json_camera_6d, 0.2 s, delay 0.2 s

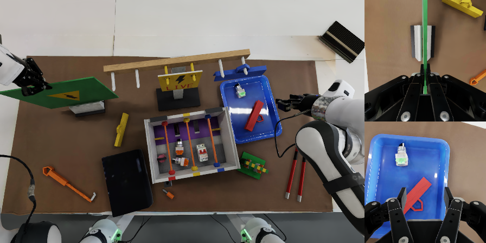R 424 -92 688, -14 -29 95, 96 -28 6, 59. L -483 -127 594, 0 18 98, 18 97 -18, 6. Camera 866, 2 -15 -99
{"right": {"position": [0.424, -0.092, 0.688], "rotation": [-0.245, -0.917, -0.316, 0.959, -0.277, 0.060], "gripper": 0.059}, "left": {"position": [-0.483, -0.127, 0.594], "rotation": [0.984, -0.172, 0.037, 0.175, 0.968, -0.180], "gripper": 0.006}}

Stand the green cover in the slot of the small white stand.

{"right": {"position": [0.423, -0.092, 0.688], "rotation": [-0.245, -0.917, -0.316, 0.959, -0.277, 0.060], "gripper": 0.060}, "left": {"position": [-0.484, -0.126, 0.608], "rotation": [0.985, -0.166, 0.045, 0.171, 0.970, -0.170], "gripper": 0.000}}
